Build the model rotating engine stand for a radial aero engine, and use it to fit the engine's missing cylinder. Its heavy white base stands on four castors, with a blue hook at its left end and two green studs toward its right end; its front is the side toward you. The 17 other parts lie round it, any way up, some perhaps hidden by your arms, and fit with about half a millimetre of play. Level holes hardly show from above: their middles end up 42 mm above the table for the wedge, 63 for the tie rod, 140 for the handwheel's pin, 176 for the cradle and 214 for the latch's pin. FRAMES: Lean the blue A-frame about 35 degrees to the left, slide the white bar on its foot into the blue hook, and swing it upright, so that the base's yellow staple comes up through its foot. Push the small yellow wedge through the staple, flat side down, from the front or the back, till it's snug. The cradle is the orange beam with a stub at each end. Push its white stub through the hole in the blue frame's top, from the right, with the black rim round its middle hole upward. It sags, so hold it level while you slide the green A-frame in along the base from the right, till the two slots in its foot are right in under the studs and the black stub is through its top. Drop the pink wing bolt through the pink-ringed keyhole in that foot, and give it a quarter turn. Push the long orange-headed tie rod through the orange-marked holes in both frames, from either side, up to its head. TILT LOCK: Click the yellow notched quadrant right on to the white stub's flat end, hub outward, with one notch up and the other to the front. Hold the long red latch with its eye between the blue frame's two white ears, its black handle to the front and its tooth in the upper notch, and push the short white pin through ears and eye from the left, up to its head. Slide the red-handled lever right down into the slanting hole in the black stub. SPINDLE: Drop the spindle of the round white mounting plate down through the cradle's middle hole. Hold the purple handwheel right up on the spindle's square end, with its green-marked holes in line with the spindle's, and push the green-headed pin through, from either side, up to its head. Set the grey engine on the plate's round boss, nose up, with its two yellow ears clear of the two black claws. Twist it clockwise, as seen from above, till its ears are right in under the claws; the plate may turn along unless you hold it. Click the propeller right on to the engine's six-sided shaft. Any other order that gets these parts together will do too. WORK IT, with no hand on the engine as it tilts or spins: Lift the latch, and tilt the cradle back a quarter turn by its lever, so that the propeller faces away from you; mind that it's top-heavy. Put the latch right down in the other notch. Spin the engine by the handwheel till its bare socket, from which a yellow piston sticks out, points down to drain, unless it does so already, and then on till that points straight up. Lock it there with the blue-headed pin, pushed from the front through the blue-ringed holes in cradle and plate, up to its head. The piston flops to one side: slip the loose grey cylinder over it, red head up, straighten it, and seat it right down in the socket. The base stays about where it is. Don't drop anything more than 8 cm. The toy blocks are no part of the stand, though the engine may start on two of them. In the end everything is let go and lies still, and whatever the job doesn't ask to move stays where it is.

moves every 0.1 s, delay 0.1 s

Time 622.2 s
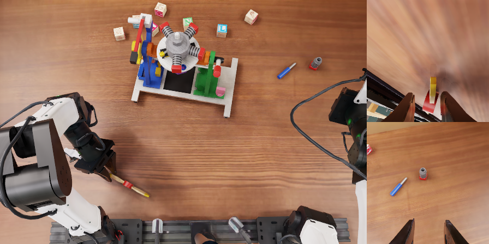C573 R596663321521561576596500473027 L451716277532581452544532584025

L505506499
L504504500
L503502502
L503501503
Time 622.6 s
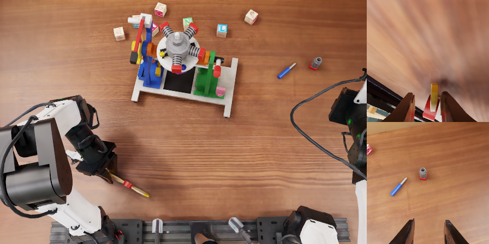C573 R596663321521561576596500473027 L452718276532581451544533583025

L503501503
L503501503
L503501503
L502500502
L502500501
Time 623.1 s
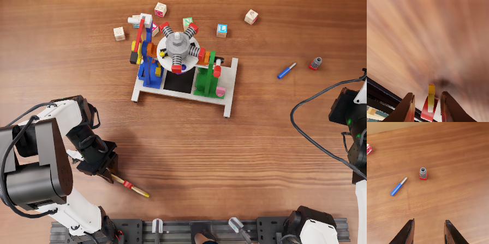C573 R596663321521561576596500473027 L452718277532582452545532584025

hold
hold
hold
L500500500500500500475
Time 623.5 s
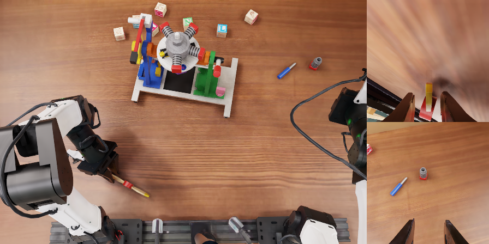C573 R596663321521561576596500473027 L452718277532582452544532584025

L500500500500500500475
L500500500500500500493
hold
hold
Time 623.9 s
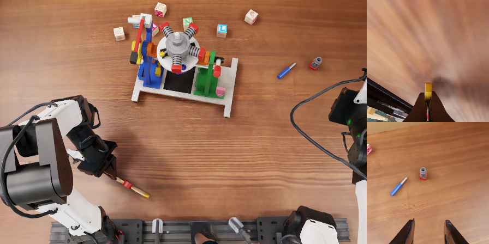C573 R596663321521561576596500473027 L452718277532582452544532584004

hold
L500489499
L500477499
L499473501
L498475509505500501496
L498484510505500501496
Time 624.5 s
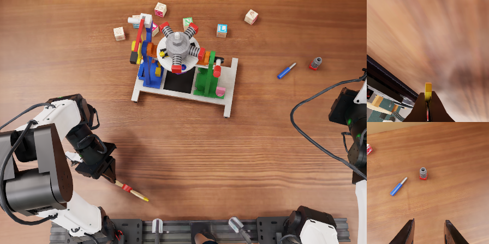C573 R596663321521561576596500473027 L453712275533579449545534583004

L498491508504500501496
L498494507503500501496
L499494507503500501496
L499494507503500501496
L498495507503500501496
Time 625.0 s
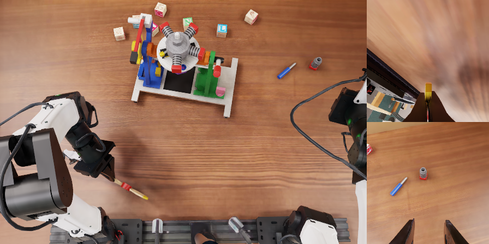C573 R596663321521561576596500473027 L453710275533580450545534583004

L498496506503500501496
L499497503
L499498501
hold
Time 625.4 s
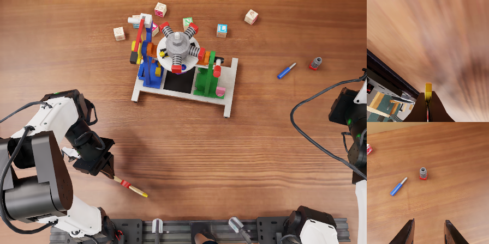C573 R596663321521561576596500473027 L452709277532581452544532584004

hold
hold
R487501504501497501500 L503491505504501498496
R474502508501494501500 L507482510507503496496
R450503512502488502508 L520478525518507489496
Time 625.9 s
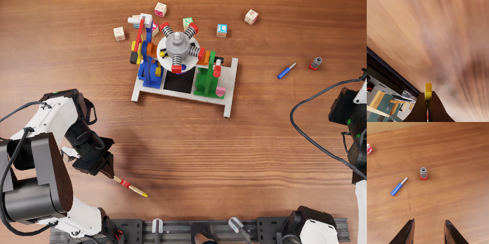C573 R593663322518561577597500477027 L453706278532582453544530584004

R434504513503485504508 L531478536526511483496
R425505507503484505507 L541476541532515477496
R423504502504485506500 L546474542534518475496
R423504494504486507506 L549469538535520473496
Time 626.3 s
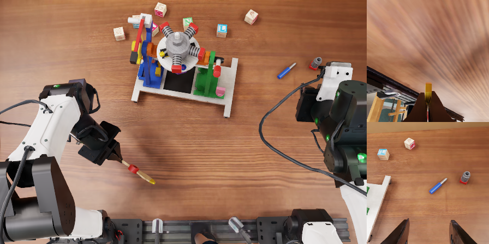C573 R567664325495559581600504503037 L462699290541588476557496582004

R424503487503486508500 L551464535535522473496
R426503479502486508506 L551458529535523473496
R428502474502486509500 L551453524535524473496
R431502466502486509500 L548449516533524474496
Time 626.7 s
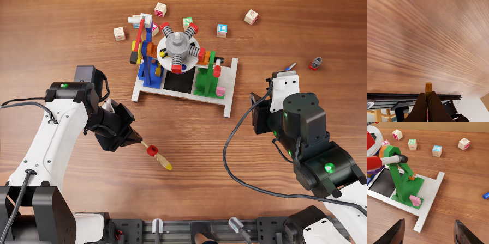C573 R538665318471556578596511527045 L477688301558581497567454559004

R434502461501487509500 L546447511532524475496
R440501455500487509500 L539451506528522478496
R446501453500488510500 L534456502525520481496
R457502456499490509500 L525466500519515485496
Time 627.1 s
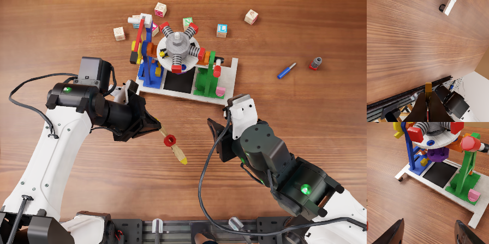C573 R515665301449552569585518549045 L489674303574568504564428528004

R467501461499492508500 L518474499515512488496
R479500472499496506500 L511483500510508492496
R486500480499498505500 L508489502508505494496
R494500491500501504500 L506492503506504496496
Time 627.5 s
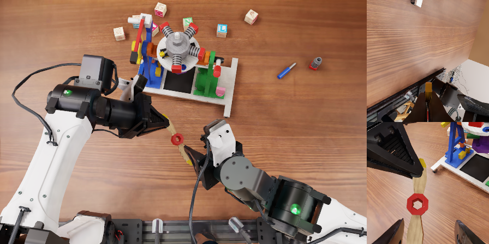C573 R505665290438549561577524559045 L492669303578562505560422516004

R498501496500503503500 L505493502505503496496
R500501499500503502500 L504495501504503497496
R500500499500503501500 L504495501504503497496
L503496501503503498496
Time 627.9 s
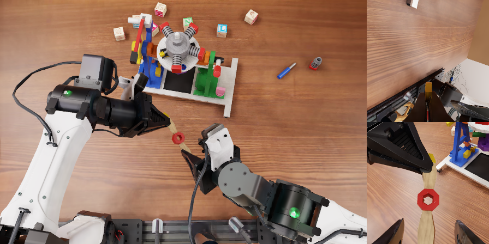C573 R505665289438549561577525558045 L493668303579561505559421514004

L502497501502502498496
L501498501
hold
hold
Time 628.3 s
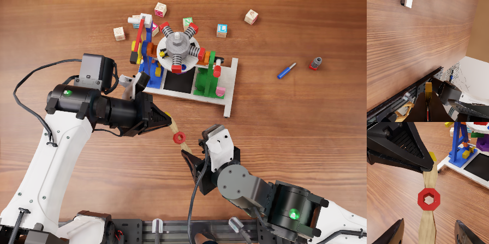C573 R505665289439548563578525557045 L494667303581559505558419511004

hold
hold
R495505506500501501500
R490508512501502501500
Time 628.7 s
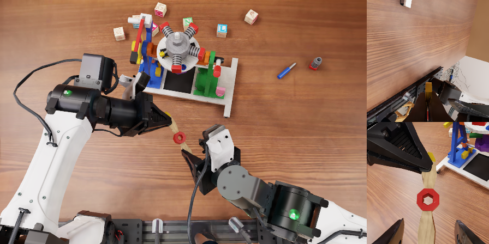C573 R504664289438546564578526557045 L494667303581559505558419511004

R493511511
R495512511499503498500
R495508512500503499500
R495508512500503499500
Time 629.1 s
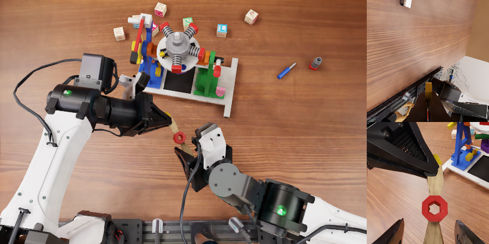C573 R500667291438546564578527556045 L494667303581559505558419511004

R497507512
R498506511
R498506511
R499504508
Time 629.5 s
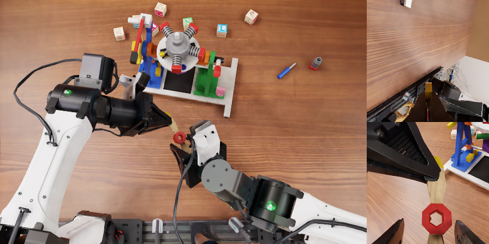C573 R498669293439546565579527555045 L494667303581559505558419511004

R499504509
R498503510
R498504509
R499502506
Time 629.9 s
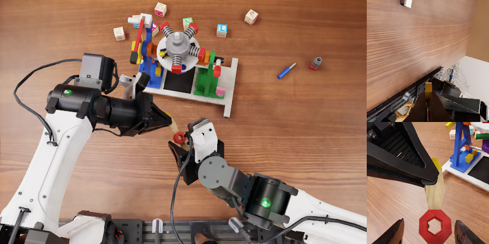C573 R497671295440546566580526554045 L494667303581559505558419511004

R500500505
R500500504
R500500504
R500500504
R499499503
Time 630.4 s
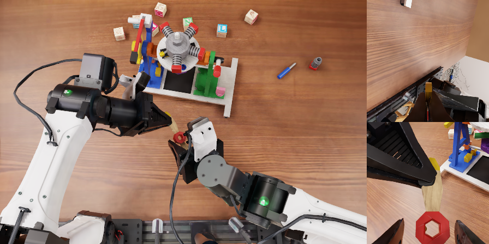C573 R497671296441547566580526553045 L494667303581559505558419511004

R499498501
R498497500
R498497500
R499497501
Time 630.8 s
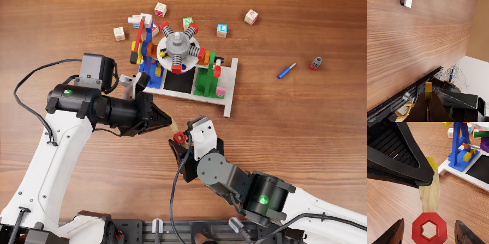C573 R497672296441547565580526554045 L494667303581559505558419511004

R499497501
R499497501
R499496500
R499497500
R499497500500499501468
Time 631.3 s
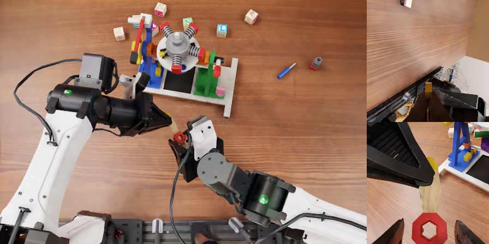C573 R497671296441547565580526554045 L494667303581559505558419511004

R500499500500500501468
R500499500500500500485
R500499500500500501488
R500499500501500501488
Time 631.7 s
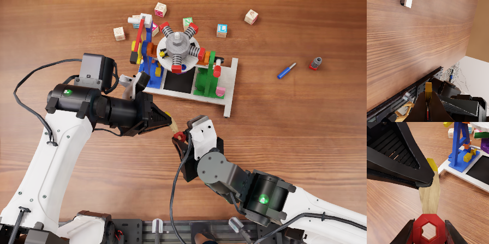C573 R497671296441547565580526554026 L494667303581559505558419511004

R500499500500500501488
L500500500500500500514
L500500500500500500514
L500500500500500500510
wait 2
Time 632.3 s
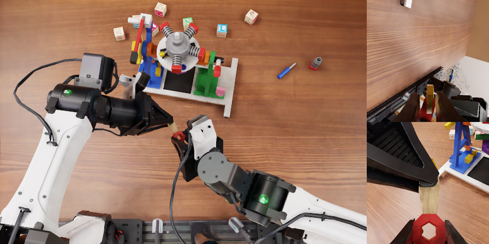C573 R497671296440546565580526555026 L494667303581559505558419511016

hold
L493496499
L486491499
L480485500
L478482502504501499500
L482484502505502499500
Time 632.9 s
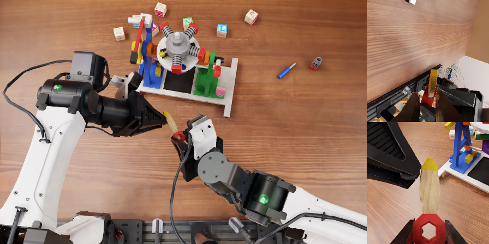C573 R497671296440546565580526555026 L488664302580560504559421516016

L486488502506502499500
L492493501505503499500
L496496501504502498500
L499497500503502498500
